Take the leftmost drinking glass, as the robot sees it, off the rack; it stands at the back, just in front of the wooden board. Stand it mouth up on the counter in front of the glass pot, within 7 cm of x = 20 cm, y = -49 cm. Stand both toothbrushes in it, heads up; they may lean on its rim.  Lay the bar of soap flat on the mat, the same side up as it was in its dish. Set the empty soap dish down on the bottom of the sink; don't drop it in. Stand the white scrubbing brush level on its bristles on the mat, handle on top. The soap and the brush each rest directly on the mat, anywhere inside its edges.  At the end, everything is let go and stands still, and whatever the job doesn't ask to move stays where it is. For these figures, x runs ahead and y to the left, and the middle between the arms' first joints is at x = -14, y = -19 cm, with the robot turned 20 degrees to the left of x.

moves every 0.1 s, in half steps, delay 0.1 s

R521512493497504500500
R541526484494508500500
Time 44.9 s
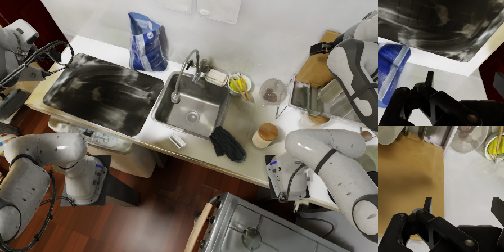C566 R633665402498587549400499498089e621626252 L369670399499588547400500499089e384625250

R581548470489516500500
R613566457484522499500
R633578449482526499500
R638582446480526500500
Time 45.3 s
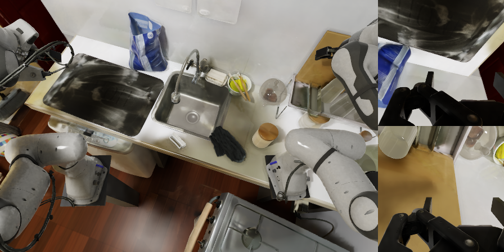C566 R643671399501589545400498506089e619625253 L369670399499588547400500499089e384625250

R636580446480524500500
R631578447480524500500
R612564459483520497500
R593552469486516497500
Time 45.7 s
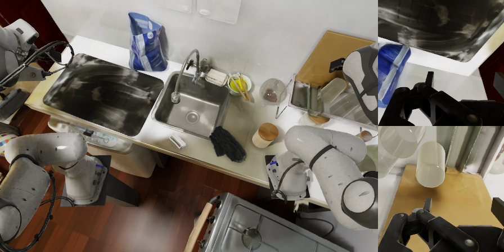C566 R661683391505593536402498520089e613622256 L369670399499588547400500499089e384625250

R561532484493508496500
R538516493
R523504500
R517498500
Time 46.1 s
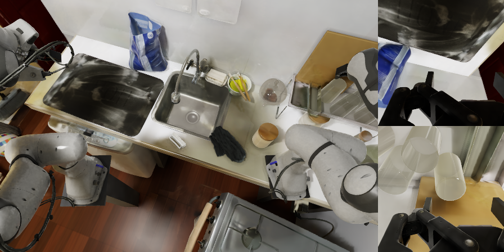C566 R669689388507595531403499525089e611618260 L369670399499588547400500499089e384625250

R517496500
R516496499
R513496499
R510498499
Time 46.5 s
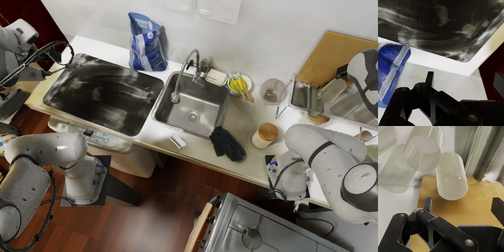C566 R670689388508595531403500525089e611618260 L369670399499588547400500499089e384625250

R506498500
hold
hold
hold
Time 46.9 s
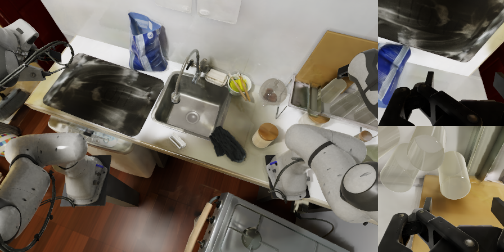C566 R671688388509595531403501525089e611617261 L369670399499588547400500499089e384625250

hold
R500516506
R501532510
R503560517497500500500
R503578520
R500572517
R499566516
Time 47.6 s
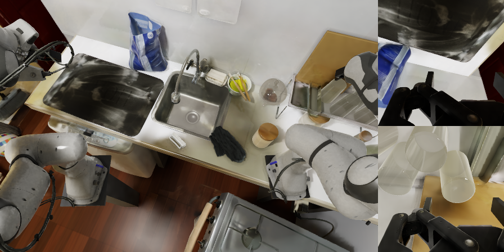C566 R672695390509595531403501525089e613615264 L369670399499588547400500499089e384625250

R499556516
R497550514
R494538511
R493532510
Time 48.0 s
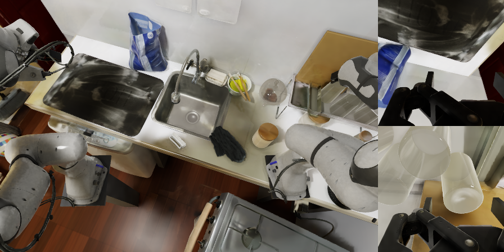C566 R673702392509595530403502525089e615610270 L369670399499588547400500499089e384625250

R490528510
R490526510
R489526509
R487522507
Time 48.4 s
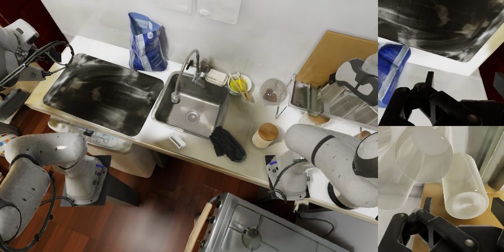C566 R674706393510595530403502525089e616608273 L369670399499588547400500499089e384625250

R487522507
R486522509e524496507
R486518509e524498504
R484514507
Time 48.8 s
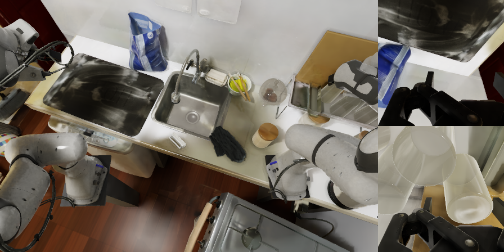C566 R675708393510595530403502525089e617607275 L369670399499588547400500499089e384625250

R483510509
R483506506
R483504506
R484504504501502504460
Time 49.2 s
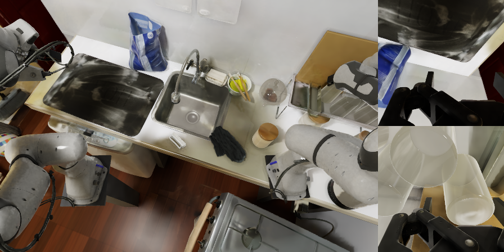C566 R674709394509595530403502524089e619607276 L369670399499588547400500499089e384625250

R489502503500502503460
R493500501500502503460
R497498500500502500460
R499498499500500500460
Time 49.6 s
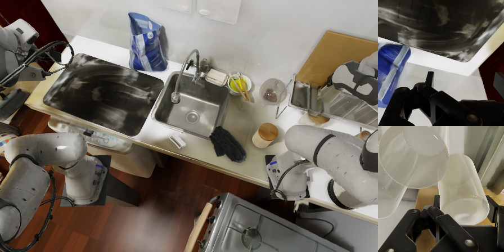C566 R673710395508595530403501525066e620607276 L369670399499588547400500499089e384625250

R500498497500500500460
R500498497500500500460
R500498497500500500460
hold
